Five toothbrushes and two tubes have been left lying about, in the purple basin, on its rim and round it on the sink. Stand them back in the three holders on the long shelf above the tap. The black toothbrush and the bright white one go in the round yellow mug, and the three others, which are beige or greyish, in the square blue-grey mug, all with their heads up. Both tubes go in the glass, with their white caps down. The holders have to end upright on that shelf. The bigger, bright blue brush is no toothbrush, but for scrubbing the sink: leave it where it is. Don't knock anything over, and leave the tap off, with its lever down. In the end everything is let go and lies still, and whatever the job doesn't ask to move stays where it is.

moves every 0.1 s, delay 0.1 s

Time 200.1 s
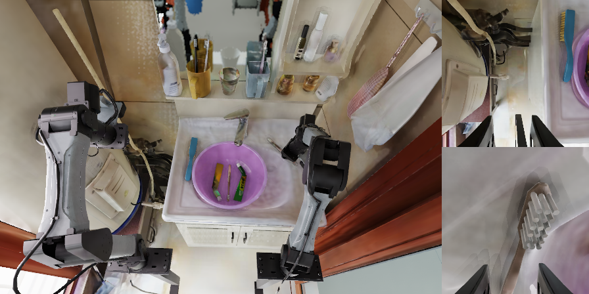C555 R569719389486595529434514426036 L419638353501587549600501497029

hold
hold
hold
R502503500
R501504501
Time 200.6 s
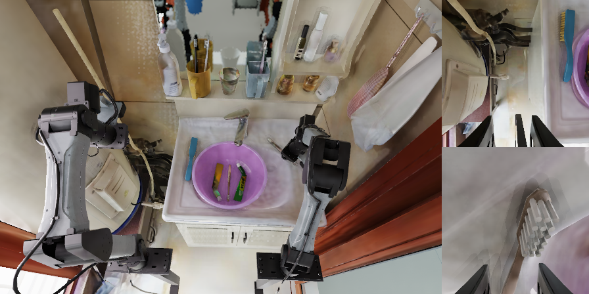C555 R569719389487595529434514426036 L419638353501587549600501497029

R500504500
R499503500
hold
hold
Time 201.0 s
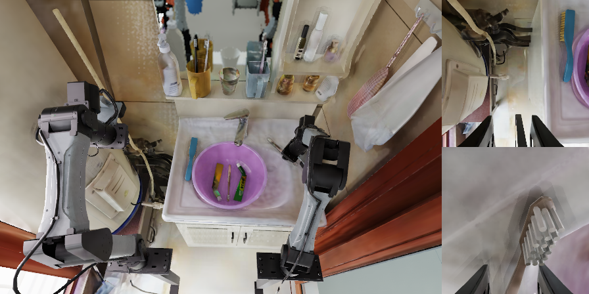C555 R569720389488595529434514426036 L419638353501587549600501497029

R499501500499499499472
R499501500499499499472
R499500501500499499488
R503499501
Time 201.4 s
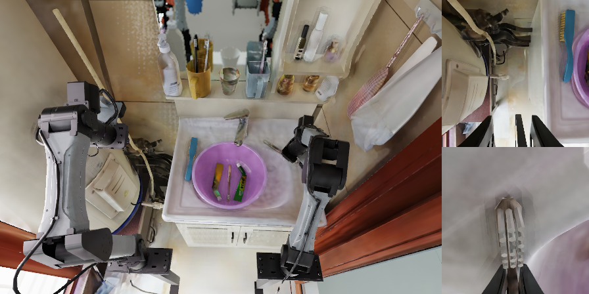C555 R568721388488595528435513426011 L419638353501587549600501497029

R503499501
R502500501
R502494500
R502489499
R502477498500500499490
R502466497501500499490
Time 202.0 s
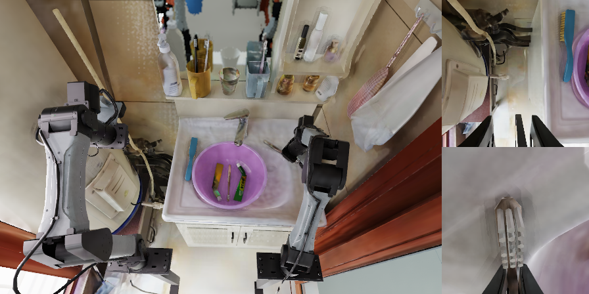C555 R568720388488595528435513426011 L419638353501587549600501497029

R498451495504496497491
R493437496508492495491
R485422500513487492491
R478416501514482490491
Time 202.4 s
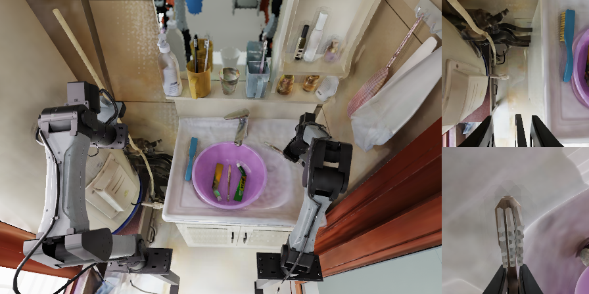C555 R568712383490597524438513423010 L419638353501587549600501497029

R475417501514479488491
R476418504515478487491
R481419508516479486491
R485420508516479485491
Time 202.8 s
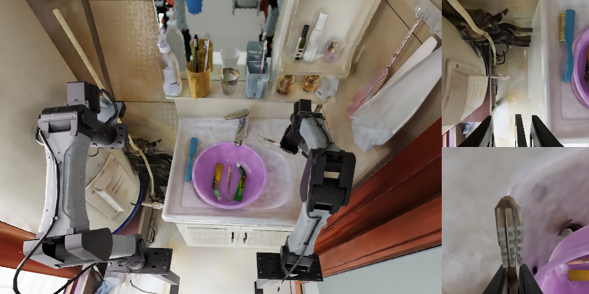C555 R561691383495595530457525413010 L419638353501587549600501497029

R491423509516480484491
R496427509516480483491
R501431509516481481491
R503433507515482479491
